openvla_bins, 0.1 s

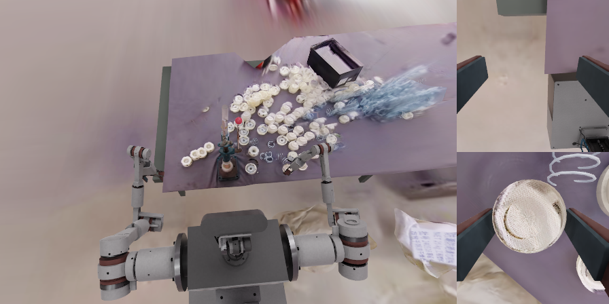R 347 100 1402, -16 34 93, 65 -67 36, 62. L -403 155 1326, 6 51 86, 100 -7 -3, 78. Camera 1296, -2 -50 -87

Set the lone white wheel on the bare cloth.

118 125 113 132 121 129 69 134 125 127 126 139 124 254
